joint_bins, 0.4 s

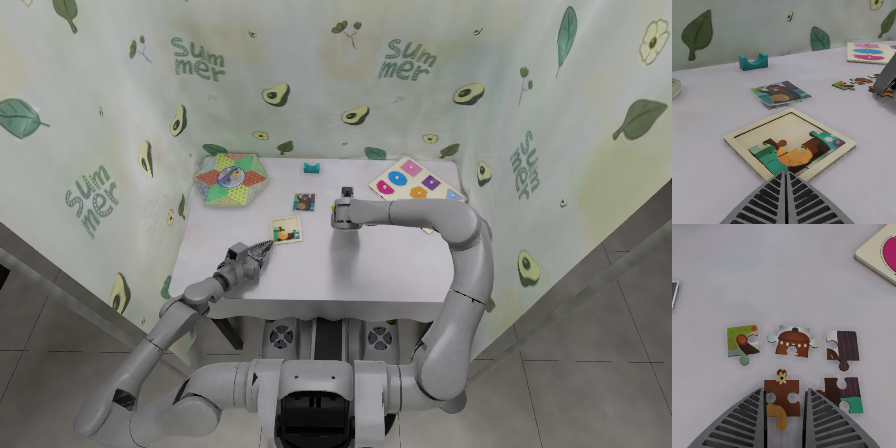R joints 34 -24 -131 -105 163 -3 -51, 617 -59 19, 50 -1 -87, -1 -100 1, 30. L joints 123 61 -21 -133 -59 25 -2, 518 203 19, 78 -46 -42, -51 -86 0, 0. Camera -153 -44 1177, 55 2 -84, 2 -100 -1

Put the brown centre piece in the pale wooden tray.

127 128 128 127 129 131 128 52 128 128 128 128 128 128 128 0
